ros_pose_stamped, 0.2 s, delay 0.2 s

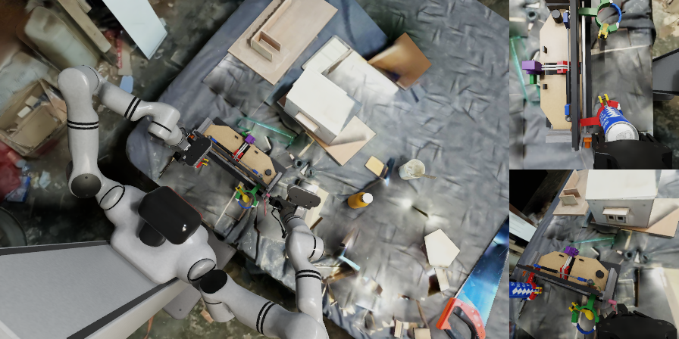R 308 -203 188, 25 39 -89, 32 -90 -30, 0. L 238 146 163, 0 0 -100, -100 0 0, 53. Camera 179 -200 1321, 14 11 -98, 63 -78 0
right_pose: {position: {x: 0.3082, y: -0.2031, z: 0.1882}, orientation: {x: -0.961, y: -0.137, z: -0.158, w: 0.179}}
right_gripper: {position: 0.0000}
left_pose: {position: {x: 0.2381, y: 0.1464, z: 0.1628}, orientation: {x: 0.706, y: -0.708, z: 0.002, w: 0.000}}
left_gripper: {position: 0.0528}

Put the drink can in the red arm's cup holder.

right_pose: {position: {x: 0.3082, y: -0.2030, z: 0.1880}, orientation: {x: -0.961, y: -0.137, z: -0.159, w: 0.179}}
left_pose: {position: {x: 0.2381, y: 0.1472, z: 0.1598}, orientation: {x: 0.706, y: -0.708, z: 0.001, w: 0.001}}
left_gripper: {position: 0.0174}
